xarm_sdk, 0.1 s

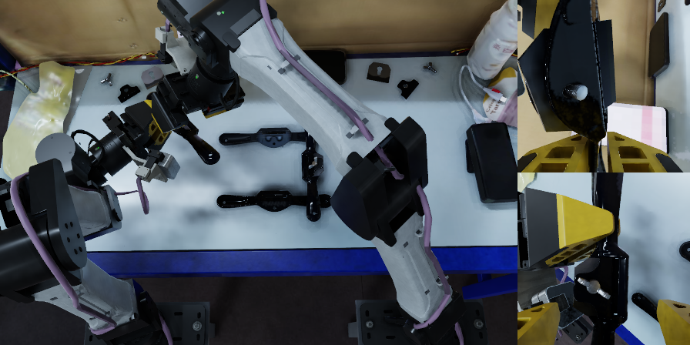R 304 139 177, -12 44 -89, 50 -75 -44, 66. L 335 187 135, 67 -75 -2, -20 -15 -97, 10. Camera -17 8 838, 33 3 -94, -1 -100 -4
right.set_servo_cartesian([303.9, 139.4, 176.6, -153.6, -7.3, 30.1])
right.set_gripper_position(594)
left.set_servo_cartesian([334.6, 187.1, 134.8, -91.0, -14.4, -138.0])
left.set_gripper_position(90)

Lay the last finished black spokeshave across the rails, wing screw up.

right.set_servo_cartesian([304.3, 143.5, 179.6, -155.7, -9.5, 28.0])
left.set_servo_cartesian([334.6, 187.1, 134.5, -91.0, -14.4, -138.0])
left.set_gripper_position(0)
